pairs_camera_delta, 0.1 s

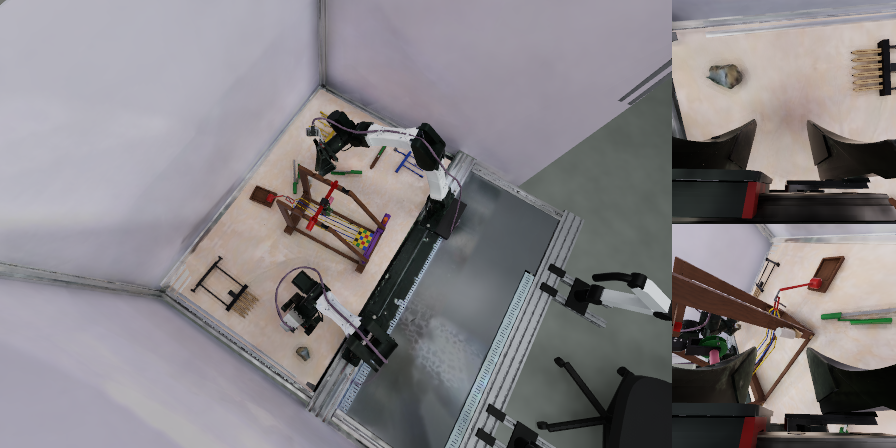R -69 -205 1232, -77 61 17, -19 -48 86, 79. L -139 346 1187, -55 67 49, -73 -67 10, 80. Camera 1298, 1 -28 -96

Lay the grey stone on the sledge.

R: position x=+0 y=+0 z=+0 grip=+1 | L: position x=+9 y=+39 z=-16 rotation rx=-7.7 ry=-4.8 rz=-1.7 grip=+1
